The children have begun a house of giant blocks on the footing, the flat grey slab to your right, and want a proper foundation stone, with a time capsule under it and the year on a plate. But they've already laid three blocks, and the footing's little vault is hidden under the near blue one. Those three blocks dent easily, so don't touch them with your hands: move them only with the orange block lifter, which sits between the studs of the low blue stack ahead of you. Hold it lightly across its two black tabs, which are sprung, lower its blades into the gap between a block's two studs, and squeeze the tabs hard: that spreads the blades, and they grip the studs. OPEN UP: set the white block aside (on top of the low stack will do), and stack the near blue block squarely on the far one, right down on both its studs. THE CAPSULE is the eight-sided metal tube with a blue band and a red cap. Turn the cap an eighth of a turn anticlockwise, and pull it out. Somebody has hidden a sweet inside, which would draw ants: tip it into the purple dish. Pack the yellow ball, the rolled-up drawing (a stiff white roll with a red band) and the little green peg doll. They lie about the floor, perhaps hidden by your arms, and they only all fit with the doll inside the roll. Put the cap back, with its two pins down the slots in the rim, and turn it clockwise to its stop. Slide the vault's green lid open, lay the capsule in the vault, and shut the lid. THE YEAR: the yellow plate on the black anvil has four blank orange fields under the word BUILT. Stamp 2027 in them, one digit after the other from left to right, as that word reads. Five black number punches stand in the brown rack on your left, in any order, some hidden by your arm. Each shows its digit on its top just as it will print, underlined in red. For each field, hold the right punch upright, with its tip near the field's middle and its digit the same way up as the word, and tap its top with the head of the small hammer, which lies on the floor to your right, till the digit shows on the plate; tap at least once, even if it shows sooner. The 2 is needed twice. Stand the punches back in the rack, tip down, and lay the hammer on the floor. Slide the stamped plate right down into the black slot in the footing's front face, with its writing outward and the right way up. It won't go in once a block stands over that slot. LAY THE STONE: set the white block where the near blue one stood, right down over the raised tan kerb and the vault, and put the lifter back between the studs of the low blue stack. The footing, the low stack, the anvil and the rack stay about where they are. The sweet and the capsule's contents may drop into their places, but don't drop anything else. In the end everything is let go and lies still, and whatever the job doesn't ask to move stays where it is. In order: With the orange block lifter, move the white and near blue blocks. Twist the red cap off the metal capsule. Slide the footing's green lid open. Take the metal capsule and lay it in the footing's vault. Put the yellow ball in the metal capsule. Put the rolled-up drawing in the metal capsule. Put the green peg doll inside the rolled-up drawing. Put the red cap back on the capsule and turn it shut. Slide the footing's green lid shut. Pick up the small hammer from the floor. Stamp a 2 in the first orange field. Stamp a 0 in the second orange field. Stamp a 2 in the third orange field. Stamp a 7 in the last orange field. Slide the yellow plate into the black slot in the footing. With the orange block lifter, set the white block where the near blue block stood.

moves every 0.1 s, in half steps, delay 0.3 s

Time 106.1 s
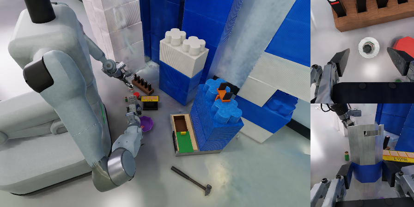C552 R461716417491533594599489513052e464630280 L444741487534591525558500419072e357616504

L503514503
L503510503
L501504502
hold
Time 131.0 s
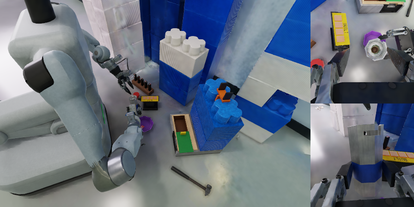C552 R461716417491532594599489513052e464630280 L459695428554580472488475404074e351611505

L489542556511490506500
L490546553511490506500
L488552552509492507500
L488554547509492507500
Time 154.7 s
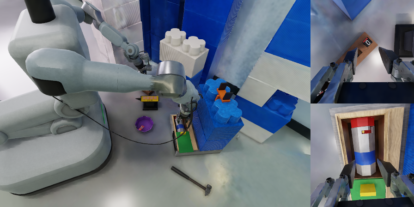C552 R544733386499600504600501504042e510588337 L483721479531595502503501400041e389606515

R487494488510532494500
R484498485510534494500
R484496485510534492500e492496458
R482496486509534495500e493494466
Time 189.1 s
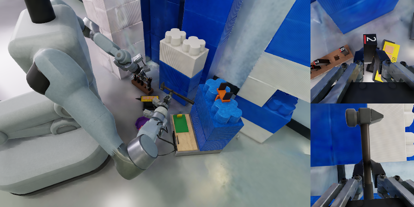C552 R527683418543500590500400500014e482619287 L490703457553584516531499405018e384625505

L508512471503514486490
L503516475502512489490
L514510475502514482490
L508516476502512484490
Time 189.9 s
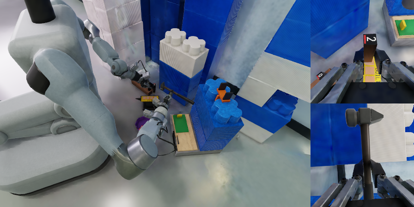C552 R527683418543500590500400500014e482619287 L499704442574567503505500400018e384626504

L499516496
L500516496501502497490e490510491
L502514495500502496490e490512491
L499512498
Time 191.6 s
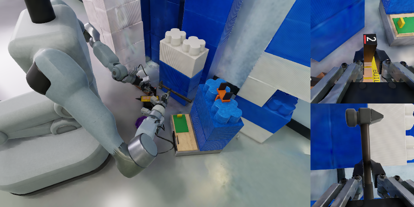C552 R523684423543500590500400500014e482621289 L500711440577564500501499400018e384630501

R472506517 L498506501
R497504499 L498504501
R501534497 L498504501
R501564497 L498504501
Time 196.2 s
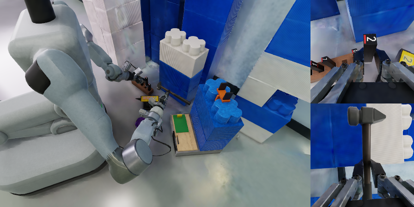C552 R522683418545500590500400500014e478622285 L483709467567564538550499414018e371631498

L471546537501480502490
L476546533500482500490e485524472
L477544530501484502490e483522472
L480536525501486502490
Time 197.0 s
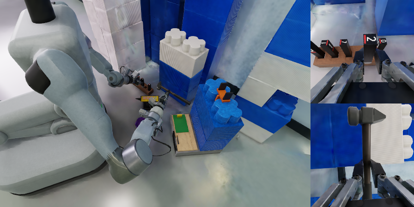C552 R522683418545500589500400500014e478622285 L474723481555564554570499429018e368637491

L507512512
L505512509
L507512508498498501490
L507512508
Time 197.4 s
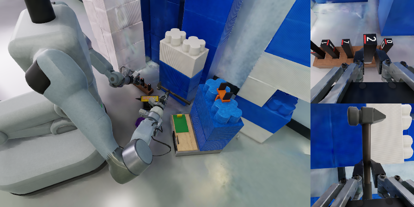C552 R522683418545500589500400500014e478622285 L474726483555564555571499430018e368638491

L507508506
L501506504e496506491
L500504500e496506491
L499504496
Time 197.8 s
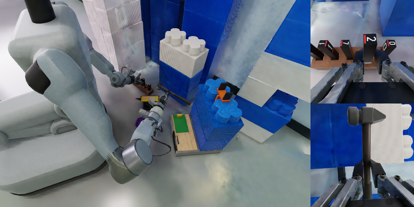C552 R522683418545500589500400500014e478622285 L475728485554564555572498431018e369638490

L499504496
L499502496
hold
hold
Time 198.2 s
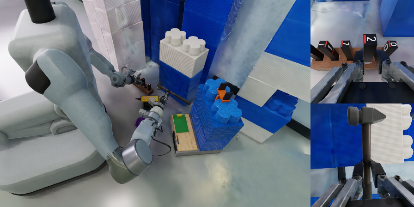C552 R522683418545500589500400500014e478622285 L475728486554564555572498431018e368639490

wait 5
L511504513
L523508526
L519514527
L510520515
L501528504
L500528504
L499520503
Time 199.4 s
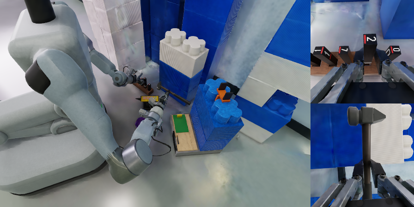C552 R522683418545500589500400500014e478622285 L478730489554564554572498430018e370639490

L499516503
L501514502
L501514502
L501514502
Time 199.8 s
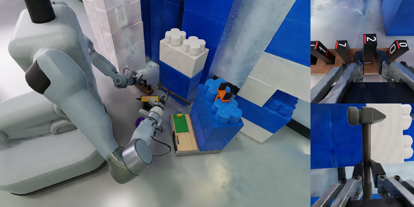C552 R522683418545500589500400500014e478622285 L478735489554564554572498431018e371641488

L501516502
L501514502
L501506502
hold
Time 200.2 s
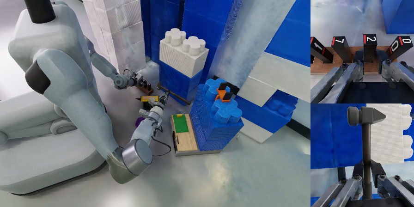C552 R522683418545500589500400500014e478622285 L478738489554564554572498431018e371642487

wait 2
L501500502502500499517
L498500501502500499517
L497502499501500502514
L497502499501500502505
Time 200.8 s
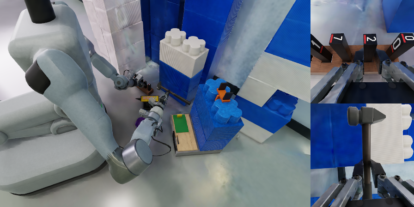C552 R522683418545500589500400500014e478622285 L479739489554564555572498431019e372642486

L477474473500500500508
L456444446500500500507
L478458438498500501505
L509484451
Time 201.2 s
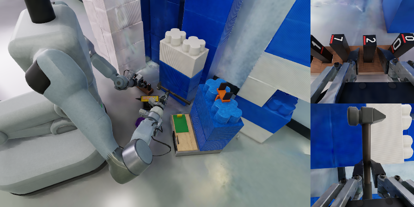C552 R522683418545500589500400500014e478622285 L478738489554563556572499431034e371642486

L522494468
L516496479
L511498483
L508500486e499514481
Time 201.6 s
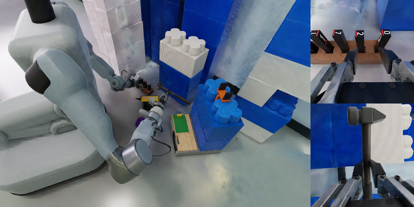C552 R522683418545500589500400500014e478622285 L476731479554564555572499431040e370643485

L508500486e498514479
L506502489
L505500492
L507498491501498502500
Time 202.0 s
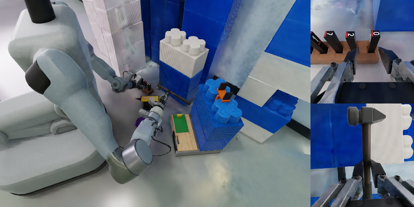C552 R522683418545500589500400500014e478622285 L478730476554563555572499431040e371645482

L504500494
hold
hold
hold
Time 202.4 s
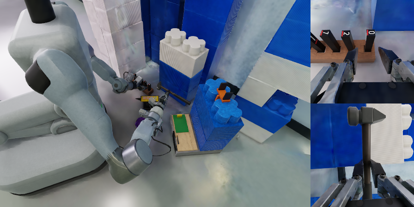C552 R522683418545500589500400500014e478622285 L480730474553564556573499431040e372647480

hold
L511514511501500504500
L520526520502500506500
L524526525504500505500
L513516517
L511514511
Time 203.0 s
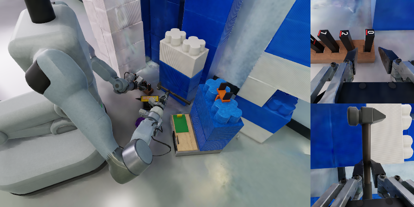C552 R522683418545500589500400500014e478622285 L481732475552564556573501431040e373647480

L512514508
L511514513501500502500
L511512511e504508488
L510510509501500502500e503508486
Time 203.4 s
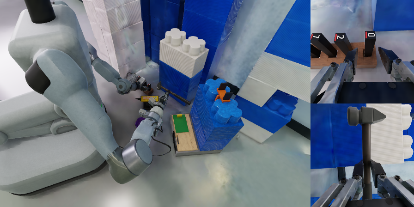C552 R522683418545500589500400500014e478622285 L484736478551564557572504431040e376648479

L507510508
L507512508501498502500
L509508507
L506504504
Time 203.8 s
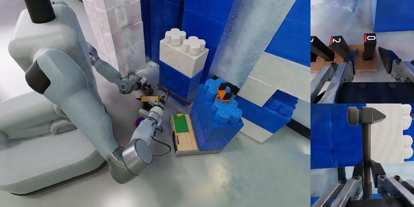C552 R522683418545500589500400500014e478622285 L486738480550564557572505431040e378649477

hold
hold
hold
L501502497
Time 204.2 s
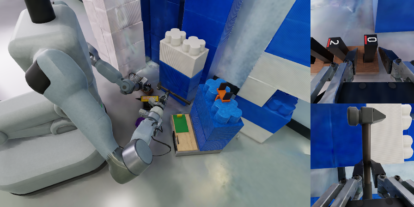C552 R522683418545500589500400500014e478622285 L487739481550564558573506431040e379650476

L501502497499500503500
L501500497501500502460
L503498501500500500460
L502498499500500500472
L500500500500500500483
L500500500500500500483
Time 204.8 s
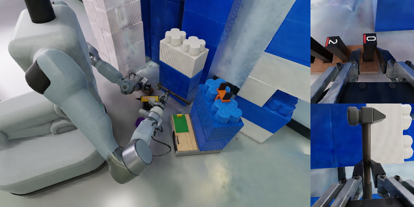C552 R522683418545500589500400500014e478622285 L487739481549565558573507431023e379650476

L500500500500500500483
L502470499
L504442499
L502426493
L496430484
L484432457499510496490e460492502
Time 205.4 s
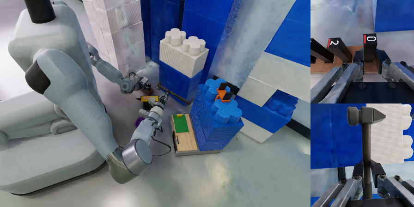C552 R522683418545500590500400500014e478622285 L487736480548566558572507431018e379650477

L478432438497518497490e449490502
L489430431496526500490
L511416438497534497490
L522422440498538494490
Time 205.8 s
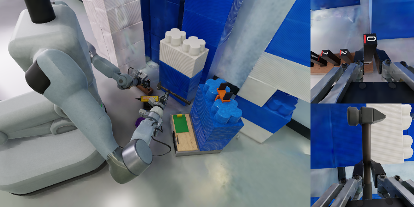C552 R522683418545500590500400500014e478622285 L485723475552565556569507428018e374647481

L521434436496538495490e483468534
L520450439497538497490e486472531
L516458442497538497490
L517474444499538496490
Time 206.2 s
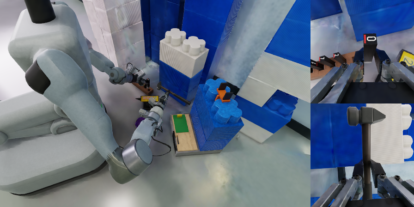C552 R522683418545500590500400500014e478622285 L487709463564566540550504414018e369641487

L519482443499538496490
L509492469499522498490
L509500477499516498490
L509508469499520498490
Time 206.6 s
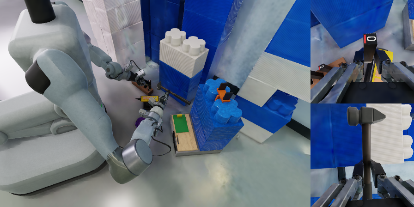C552 R522683418545500590500400500014e478622285 L491703450573565519525501403018e368635493

L509512473500520500490
L506510483500514500490
L505510492502508499490
L501514497
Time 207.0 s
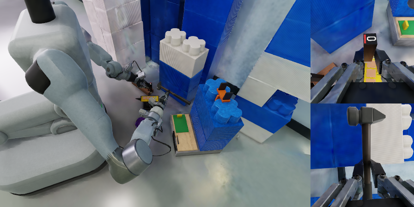C552 R522683418545500590500400500014e478622285 L493703443576565507510500400018e369633496

L501516497500504500490
L502514495
L503512497e495506493
L502512495499502498490
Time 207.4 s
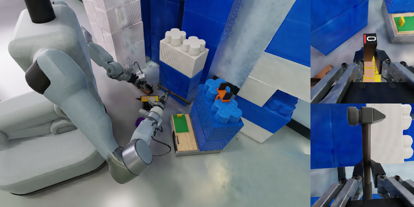C552 R522683418545500590500400500014e478622285 L493706441576565503504500400018e370632497

L500510496
L501506502
hold
hold
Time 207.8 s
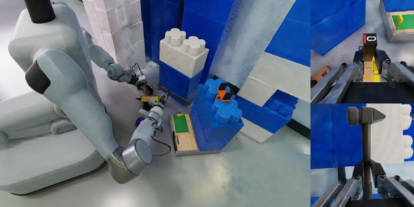C552 R522683418545500590500400500014e478622285 L494709440576564502503499400018e370633496

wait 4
R478504521497502499490 L497506499500502500490
R457508540 L497514499499502503490
R447508546 L497518503
R450510543497500499490 L500514504
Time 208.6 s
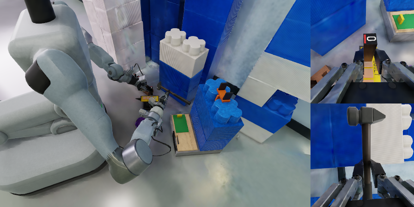C552 R522683419545500589500400500014e478622285 L494709440577564501502499400018e370634496

R450512543497502497490 L501510502
R449508541499500498490 L503506501
R472506521e484522508
R495504504e486510497
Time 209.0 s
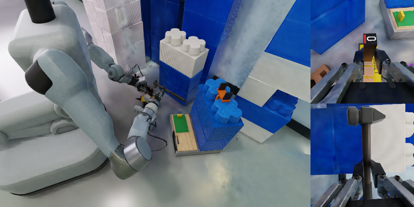C552 R513685427547501588498400502014e477626289 L493712440576565501502499400018e370634495

R502532499
R502562499
R499582498
R500558496
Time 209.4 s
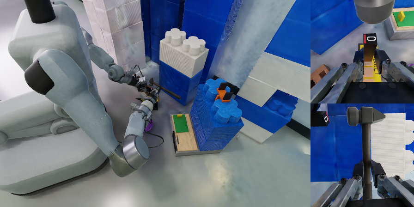C552 R508686431546500589497400502014e475631292 L494712440576565501502499400018e370634495

R501498497
R500458496
R499432496e498474460
R496442506e492486473
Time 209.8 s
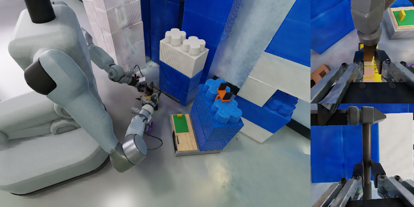C552 R508695431546500589497400501015e473635295 L493713441576565501502499400018e370634495

R498502505
R498556501
R499578496
R500558496
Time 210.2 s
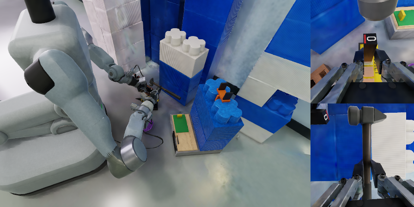C552 R509686431546500589497400502014e473632291 L493713441576565501502499400018e370634495

R499510498
R499484498e494494483
R499472498e492490479
R500468500
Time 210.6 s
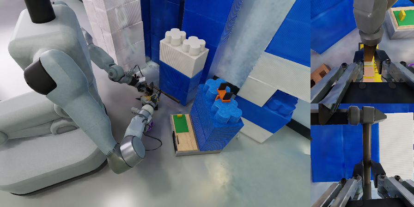C552 R508695431546500589497400501015e471636295 L493713441576565501502499400018e370634495

R499472503
R499480503
R501482502
R501482502
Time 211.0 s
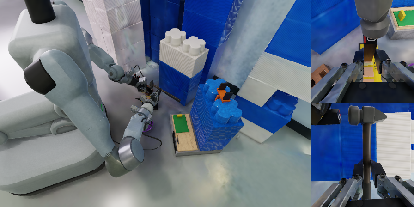C552 R508691430547501589498400502015e470635292 L493713441576565501502499400018e370634495

R501482502
R501482502
R501488502
R503494501e492504495
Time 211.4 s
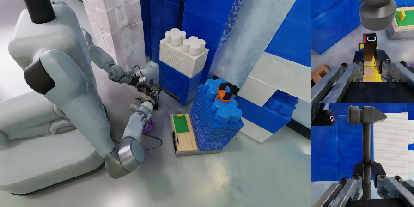C552 R508687430546501589498400502015e471633290 L494713441576565501502499400018e370634495

Re490504495
hold
hold
hold
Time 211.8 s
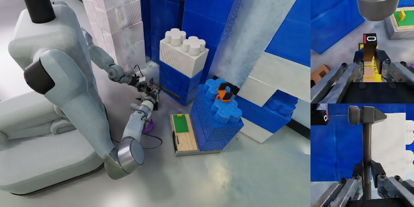C552 R509685431546501589497400502015e471633289 L494713441576565501502499400018e370634495

hold
R510494477 L496476506500496500490
R525490452 L494452513500492500490
R538488436 L486454531498478501490
R537486439 L479468546498466501490
R521488466 L472490551498462501490
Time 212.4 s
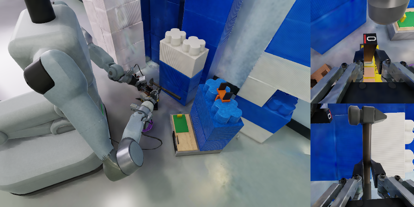C552 R509685428546501589498400502015e470631287 L493710442576565503504499400018e370634495

R509494490 L472504549497462499490
R499494503 L471524552498462501490
R499496503 L471536554499460503490e481536451
L473548553501462502490e484538448
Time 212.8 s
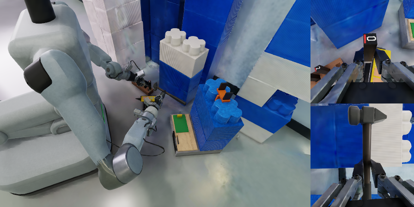C552 R515684418547501588497400503015e470626281 L490704452574565520527499404018e366635493

L472554551501464502490
L476544539501476504490
L483546534501478502490
L483552534500478500490
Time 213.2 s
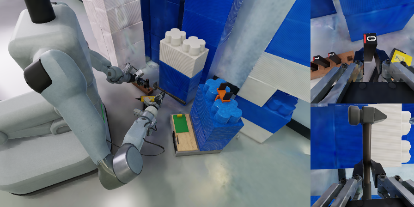C552 R515683418546501589498400502015e470626281 L485710463566564539552498415018e363641485

L480554531499480503490
L483544528501482504490
L495532521501488502490e501516474
L505526518e502510482
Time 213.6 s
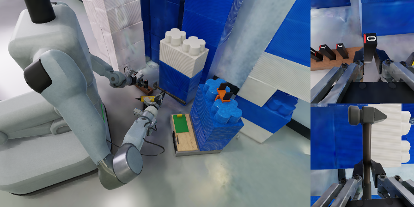C552 R515683418546501589498400502015e470626281 L482719470559564549565498424018e364645479

L503520518
L501518515501496502490
L504514509
L504512509
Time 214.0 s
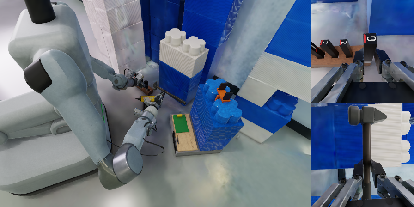C552 R515683418546501589497400502015e470626281 L482725474555565553570498429018e365648475

L502514510
L504514509498498501490
L500510506
L501504504
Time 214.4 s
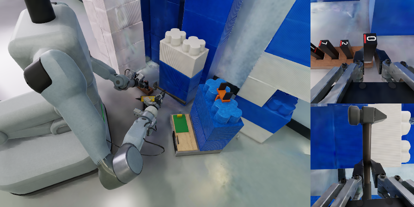C552 R515683418546501589497400502015e470626281 L483727476554565554571499430018e366649474

hold
hold
L497504499
L497504499
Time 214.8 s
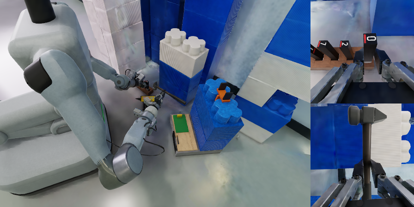C552 R515683418546501589497400502015e470626281 L484728477554565554572498430018e366649474

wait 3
L511504511
L522508524
L518512525
L509518514
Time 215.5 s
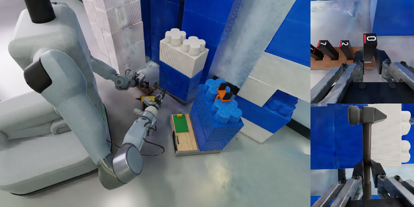C552 R515683418546501589497400502015e470626281 L484729478554565554572498430018e367649474

L501526502
L500526500
L499518503
L501514502
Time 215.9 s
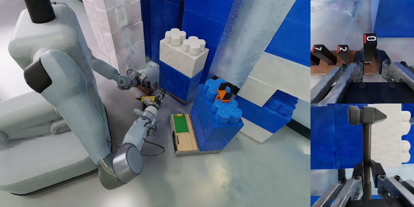C552 R515683418546501589497400502015e470626281 L486732481554565554572498431018e369649474

L503512501
L502514499
L501514502
L501514502
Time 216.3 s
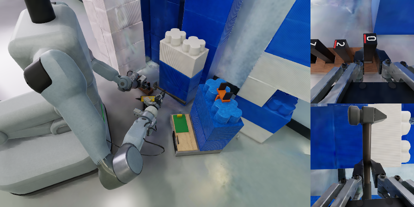C552 R515683418546501589497400502015e470626281 L486736481553565554572498431018e369650473

L501510502
L500504500
hold
hold
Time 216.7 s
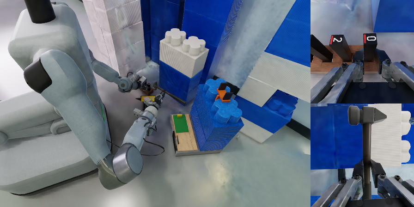C552 R515683418546501589497400502015e470626281 L486739481553565554572498431018e370651472

hold
L500500500502500499517
L498500501502500499517
L498500501501500502514
L498500501501500502505
L474472478500500500508
